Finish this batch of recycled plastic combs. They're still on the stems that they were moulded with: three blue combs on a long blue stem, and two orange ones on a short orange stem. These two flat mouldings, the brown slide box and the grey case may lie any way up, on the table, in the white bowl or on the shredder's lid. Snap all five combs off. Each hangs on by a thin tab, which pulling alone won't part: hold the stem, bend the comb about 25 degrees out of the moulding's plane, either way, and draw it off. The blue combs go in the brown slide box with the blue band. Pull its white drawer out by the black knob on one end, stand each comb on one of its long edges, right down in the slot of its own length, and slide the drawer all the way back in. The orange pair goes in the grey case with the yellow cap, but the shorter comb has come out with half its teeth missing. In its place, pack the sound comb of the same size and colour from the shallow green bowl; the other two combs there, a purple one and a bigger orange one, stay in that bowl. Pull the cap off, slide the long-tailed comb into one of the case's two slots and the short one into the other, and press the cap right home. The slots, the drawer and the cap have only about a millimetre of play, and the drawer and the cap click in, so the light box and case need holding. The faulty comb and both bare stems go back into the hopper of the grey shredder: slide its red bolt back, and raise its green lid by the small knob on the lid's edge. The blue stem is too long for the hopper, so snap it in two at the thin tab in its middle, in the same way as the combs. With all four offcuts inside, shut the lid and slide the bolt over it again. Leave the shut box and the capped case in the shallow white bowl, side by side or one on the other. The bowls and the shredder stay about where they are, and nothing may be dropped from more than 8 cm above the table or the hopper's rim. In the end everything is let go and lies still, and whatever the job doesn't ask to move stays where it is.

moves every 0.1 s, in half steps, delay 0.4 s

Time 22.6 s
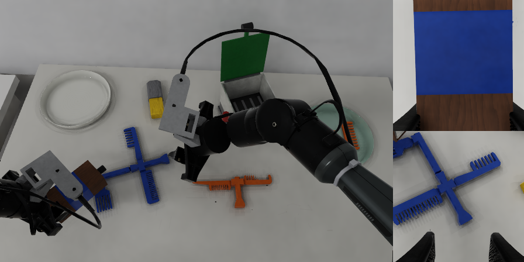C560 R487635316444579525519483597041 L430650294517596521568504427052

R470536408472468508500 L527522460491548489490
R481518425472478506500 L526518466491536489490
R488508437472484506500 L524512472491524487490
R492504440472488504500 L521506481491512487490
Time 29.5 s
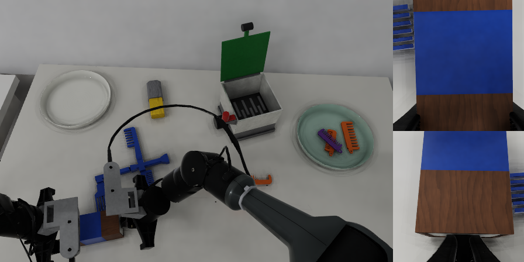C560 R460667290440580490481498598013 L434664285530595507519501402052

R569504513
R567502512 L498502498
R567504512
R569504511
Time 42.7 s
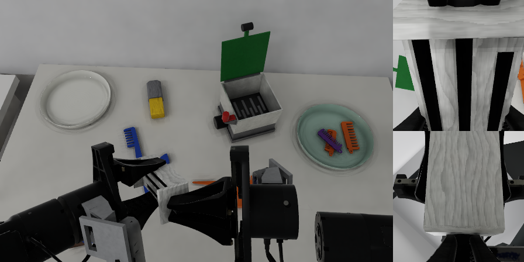C560 R490586272402517508507574433013 L486601290573542554507574433045

hold
hold
R500500500500500500528
R500500500500500500528
R500500500500500500520
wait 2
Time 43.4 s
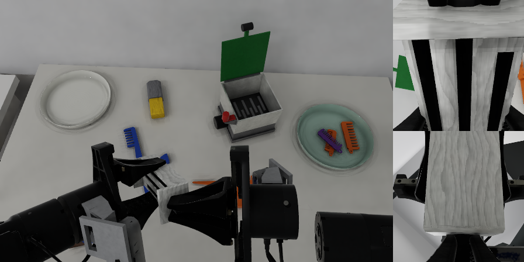C560 R490586272402517508507574433016 L486601290572542554507574433045

hold
hold
R520498499
R540496495
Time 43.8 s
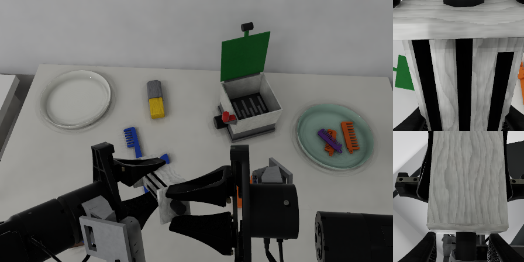C560 R490585272402517508507574434039 L486601290572543554507574433045

R552496493
R553502488
R553506488
R555506488
R538508492 L503540508485498511490
R518512493 L505580516469496522490
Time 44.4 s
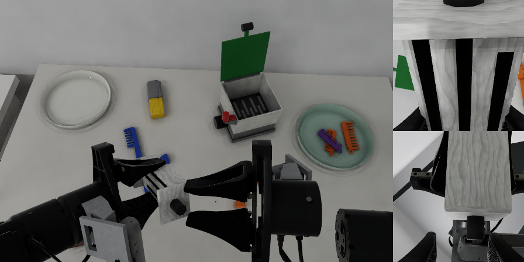C560 R496583273402515509505575434039 L486601290572543554507574433045

R506514498 L505606518458494533490
R502514500494500498500 L503612514454494535490
R500514502 L497610508454490537490
R500514502 L490608507454488539490
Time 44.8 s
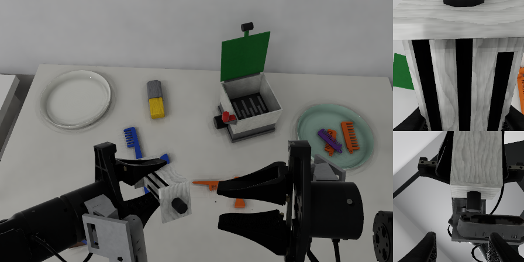C560 R504581271402515509506576435039 L486604290571547553505571430045

R500512502 L484600503457484541490
R500510502 L480592501461484541490
R500506502 L476582498465480540490
L472578496467480542490
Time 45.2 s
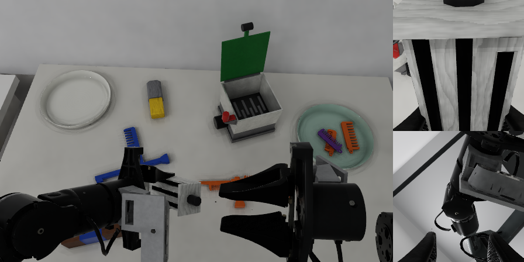C560 R504582271402516508507575434039 L487623292557573538496549413045

L468570496471478546490
L462564495475476548490
L458556495479474551490
L453552493481472553490
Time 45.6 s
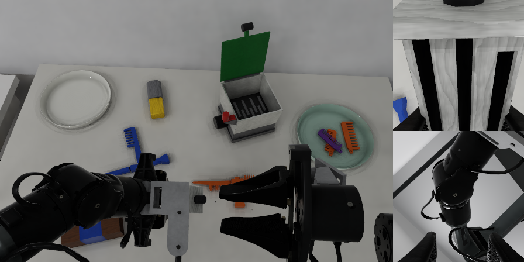C560 R505583271402516508507574433039 L485639293535591522498525403045

L453540493487474551490
L453528493491478547490
L458512495497484538490
L460502495498490532490
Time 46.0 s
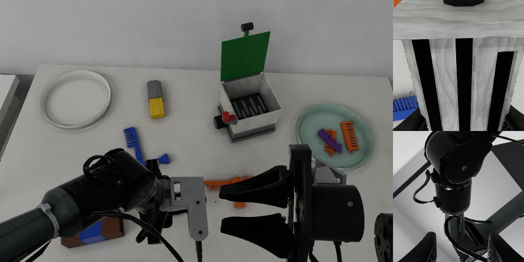C560 R505583271402516508507574433039 L481651293509599510509509401045

L464494494500496524490
L466488494501500518490
L468484494501504514490
L468484494501504514490
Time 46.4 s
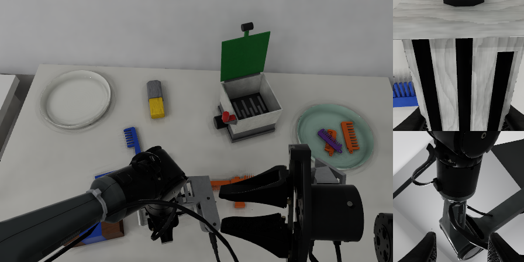C560 R505583271402516508507574433039 L479658293489599504521506402045

L468484494501506514490
L468484494501504512490
L474498494499504512490
L482512493497504510490
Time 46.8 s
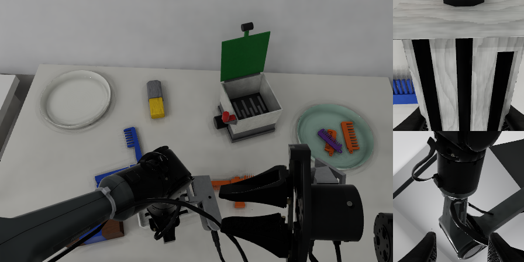C560 R505583271402516508507574433039 L479659293486599503524506403045

L487526493495502508490
L489536493491502511490
L490542495491502511490
L492542497491502509490
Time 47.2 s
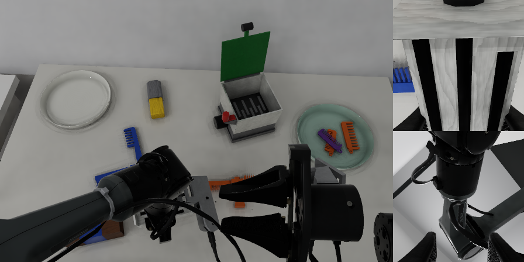C560 R505583271402516508507574433039 L476658293482598503522507403045

L496538498492502507490
L496536500492500507490
L498522502
L498510502
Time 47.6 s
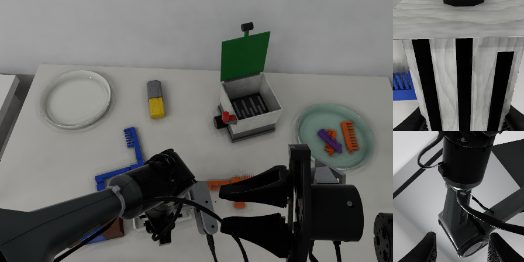C560 R505583271402516508507574433039 L475663292477597499521504402045

L498502502
hold
L496500500
L496500500
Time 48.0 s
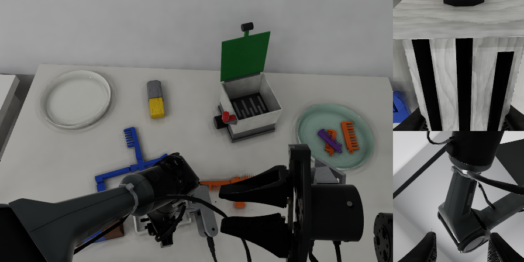C560 R505583271402516508507574433039 L475668292474596496521502402045

L498500500500500500514
L498500500500500500511
L498500500500500500509
hold
hold
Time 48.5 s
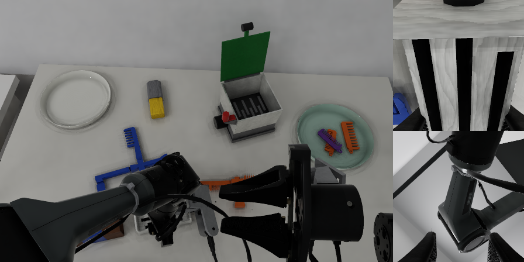C560 R505583271402516508507574433039 L475668292474596496521502402045

hold
L498480498
L498458498502500498500
L500434500507500491508
L502420504513500485508
L505420520512502471484
L506428534509502459481
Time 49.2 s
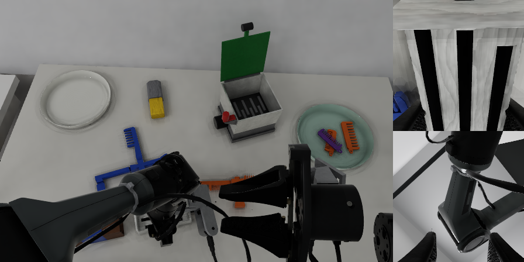C560 R505583271402516508507574433039 L475667292474596496521502402055

L504444562508504443491
L504458586512506433500
L489486607518502435500
L475506614522498442500
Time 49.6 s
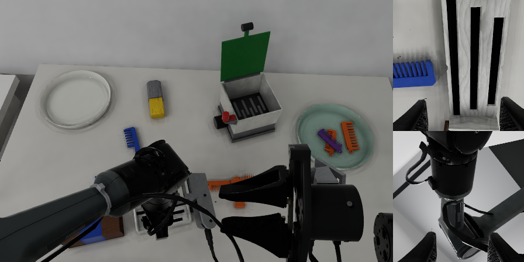C560 R505583271402516508507574433039 L475654295484599503520506402049

L463528603523492456500
L458542591520488469500
L466540568515486479500
L475532550511488485500
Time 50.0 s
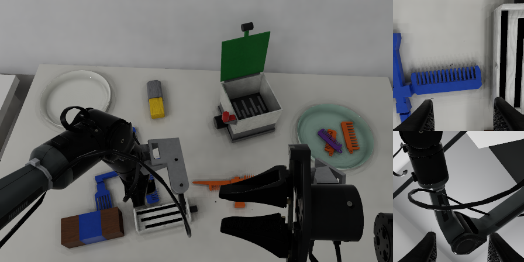C560 R505583271402516508507574433039 L472649308516598507520504402044

L492516531509490489500
L501506520507492491500
L507498516506492494500
L509496513504492494500
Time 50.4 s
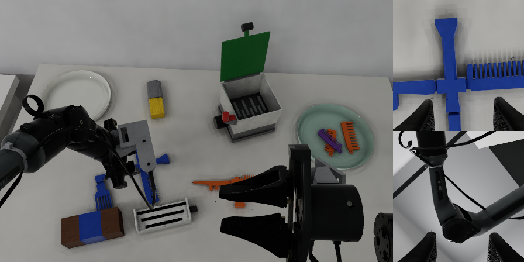C560 R505583271402516508507574433039 L463655320530594515524508403044

L509496513504492494500
L509498513504492494500
L507498512504492494500
L505498508504494496500
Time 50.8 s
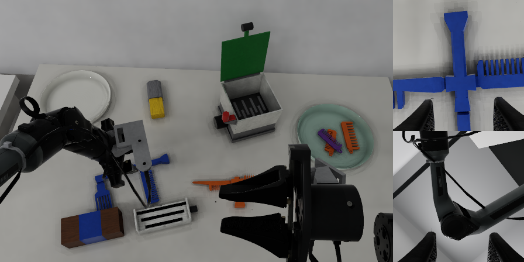C560 R505583271402516508507574433039 L462657322531593516524509403044

L502498504
hold
hold
hold
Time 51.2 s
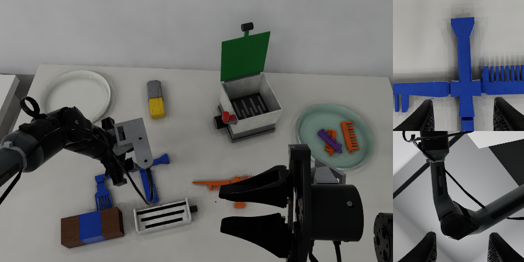C560 R505583271402516508507574433039 L463657323533593519528510404044

L520512505497502492500
L539524511495502482500
L537522512495502484500
L539516515497502484500
L537512516499502484500
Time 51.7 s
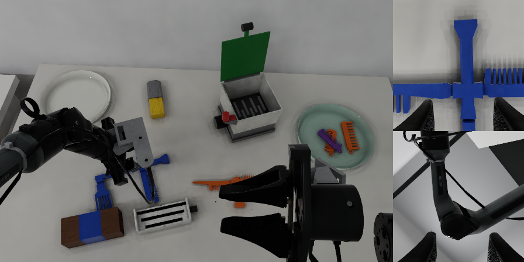C560 R505583271402516508507574433039 L464657323534592519529509405044

L539510515499502484500
L529504510499504488500
L525498508499504492500
L524496506499504492500
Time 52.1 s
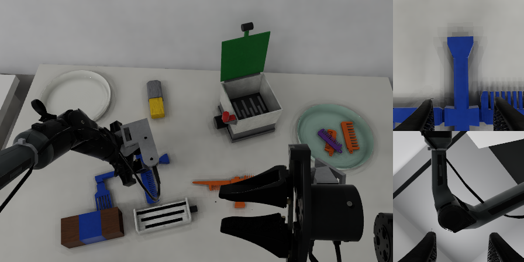C560 R505583271402516508507574433039 L468662324541590516530503405044

L520496505499504492500
L516494501500504494500
L514490501
L512488501
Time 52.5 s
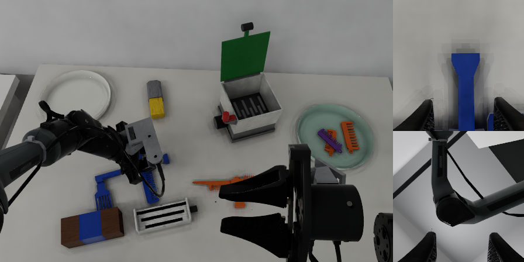C560 R505583271402516508507574433039 L471665326545588516531501405044

L512488499
L512490499
L510496497
L508502497
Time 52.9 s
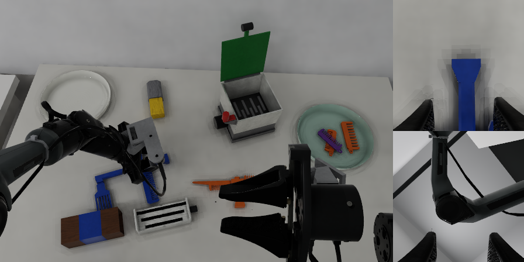C560 R505583271402516508507574433039 L472665326547587516531501405044

L506510496498502498485
L504514498498502500485
L504516498500502500494
L502516498
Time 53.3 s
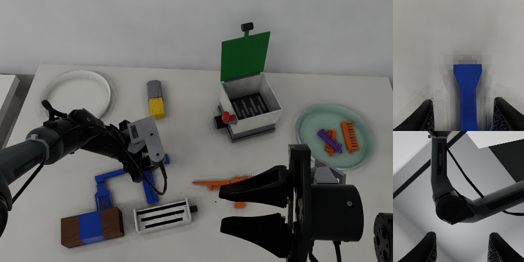C560 R505583271402516508507574433039 L473665327547587516530501405044

L500512500
L500508498
L500506496
L498506494
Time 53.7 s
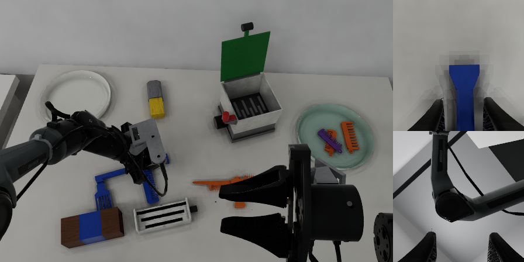C560 R505583271402516508507574433039 L474667327548587515529500404030

L498504494
L498504494
L498504494
L500504496
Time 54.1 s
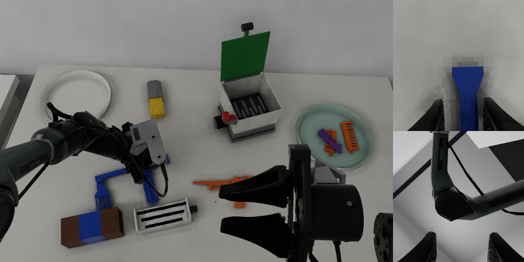C560 R505583271402516508507574433039 L474667327548586515529501404030

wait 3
L500500498500500500470
L500500500500500500470
L500500500500500500485
L500498500500500500489
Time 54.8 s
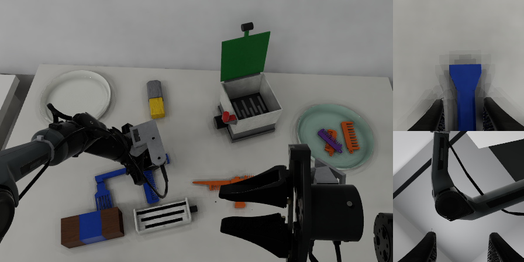C560 R505583271402516508507574433039 L474668327548586515529501404030

L500498500500500500489
L500500500500500500489
R486524497505492480500 L500474500
R470550496511486459500 L500450500
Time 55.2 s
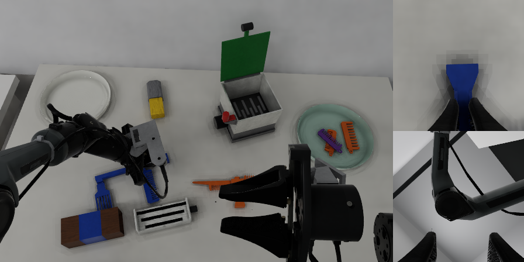C560 R505583271402516508507574433039 L474668326548587515529500404011

R464564498517482447500 L498426498498496500490
R466566506522484442500 L494410498498494500490
R471560522528488442500 L482408493494478502490
R474552534536492443500 L469412490488464505490
R475538548543496447500 L457422489484448507490
R476524560549498451500 L449430489482440507490
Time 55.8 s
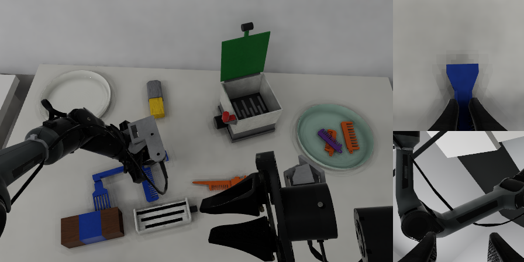C560 R500591269407537499529573438039 L474662326548587514531499405011

R476506566550502461500 L445440494484436505490
R476492568550504469500 L446448496484434505490
R482480559545506481500 L446458498484432503490
R487468551540508491500 L448466499486432501490
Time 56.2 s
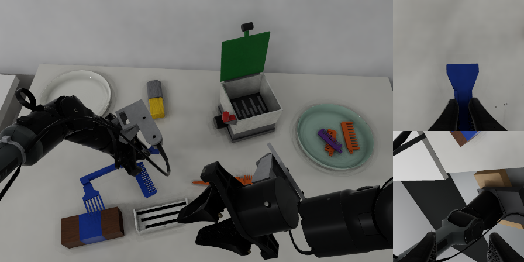C560 R495602271424565497559566453039 L470649323542589517549493413011

R495462542532508500500 L452472499486432499490
R497458538526508504500 L454478499486432497490
R498456534524508506500 L457486493484430495490
R500456532523506509500 L461492491482430493490
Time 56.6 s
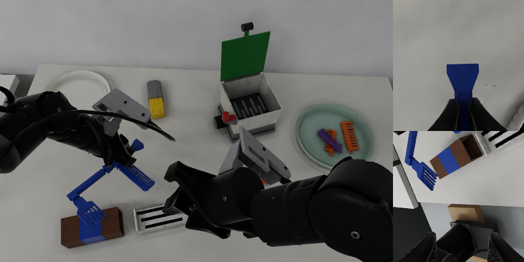C560 R491607277439579505574559466039 L463641319534592519576485437011

R500458530523506509500 L471500486479432489490
R500456530523506509500 L477504485479434487490
R500460526520506507500 L487510481477438485490
R501466518516504507500 L494512476475438484490
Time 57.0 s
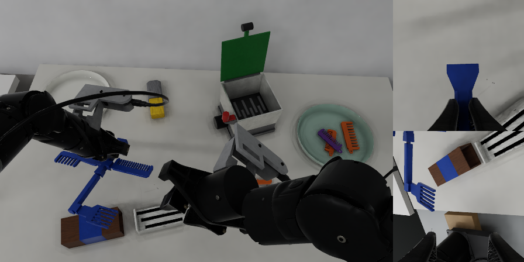C560 R490608278441581508575558468039 L457637317529593521593477472011

R501478510508502505500 L506516472473440480490
R500488504 L514518467470442478490
L524520462468444474490
L529520458468446474490
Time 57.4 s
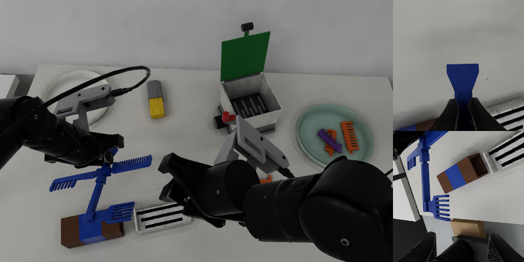C560 R490605281440579514573561470039 L455638312529594518595469510011

L531518460470450474490
L532518462470456476490
L526514474479466481490
L521512483483476487490
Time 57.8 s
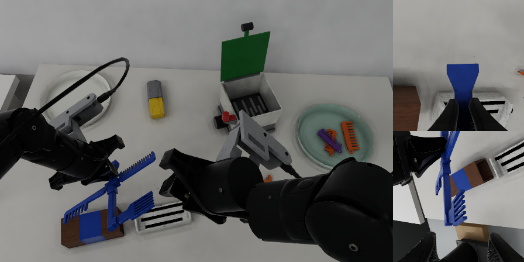C560 R490603282439578517572563471039 L459640305536592513581462544011

L512510495491484493490
L504510502496492498490
L500508504
L498508504
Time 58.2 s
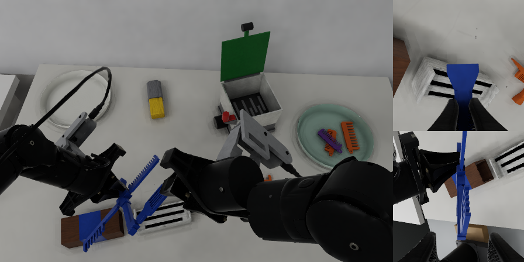C560 R490603282439578517572563472039 L464641298545589508564462566011

L498508504
L498510506
R500508500 L498508504
R500516500 L498508502
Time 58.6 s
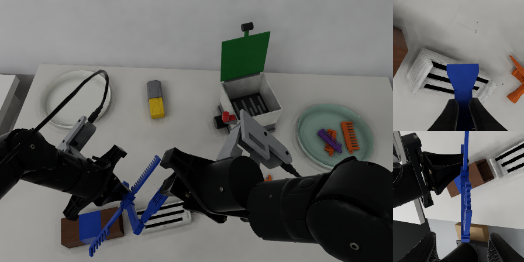C560 R490603282439578517572563472039 L465641298547588508561461569011

R500518500 L498508502
R500518498 L498506500
R502514498
R502512498
R502512498
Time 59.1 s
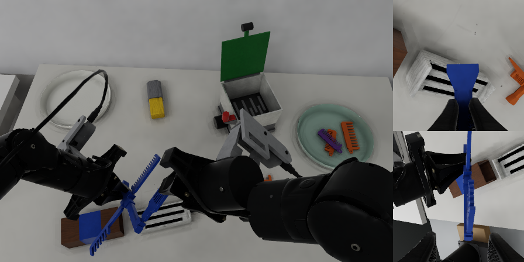C560 R490603282438577517572564472039 L465642298546588509560462570011

R502512498
R502510498
R500508498
R500504498
hold
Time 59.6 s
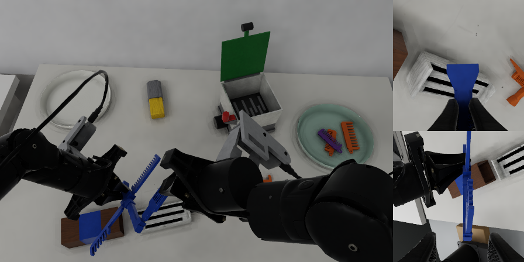C560 R490604282438577517572564472039 L465642298546588508560462570011

hold
hold
R486518503
R472534504
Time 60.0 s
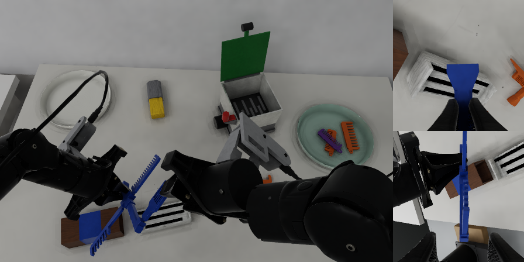C560 R490605282439577517572563472039 L465642298546588508560462570011

R464544506
R462552508
R472540508
R480528507
R490516505
R496508504
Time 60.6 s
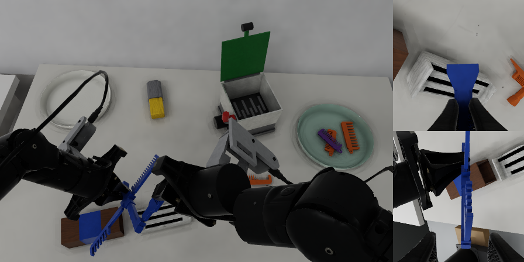C560 R486609282438577517572564472039 L465642298546588508560462570011

R498506502500502498460
R498506502500502498460
R498506502500502498476
R500504504
